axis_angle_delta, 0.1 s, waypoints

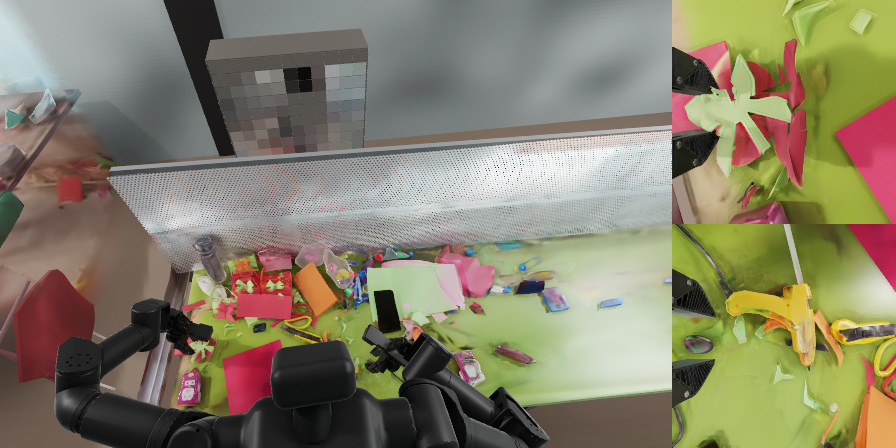R 272 -171 63, 23 39 -89, 85 -52 -1, 39. L 380 463 15, -1 0 -100, -96 29 1, 33. Camera -117 -53 1264, 63 -2 -77, -7 -100 -3

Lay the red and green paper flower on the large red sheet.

right position: 0.0 0.1 0.0; rotation: 0.27 -0.64 -0.72 0.8; gripper: 3.8
left position: 0.4 0.0 4.4; rotation: -0.26 -0.97 0.02 0.6; gripper: 2.2
